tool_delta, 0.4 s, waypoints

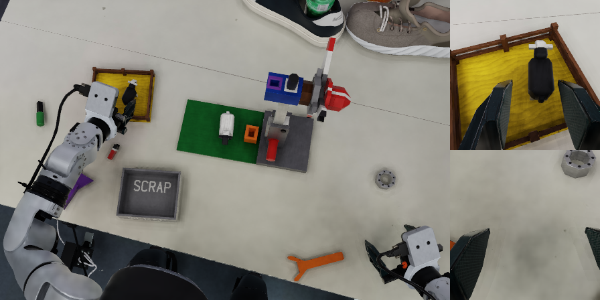R 311 909 104, -30 62 72, 94 5 35, 82. L -211 910 387, 30 53 79, 93 1 -35, 39. Camera 947, 0 96 29, 100 0 0

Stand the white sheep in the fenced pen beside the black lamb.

L529557470498502498509
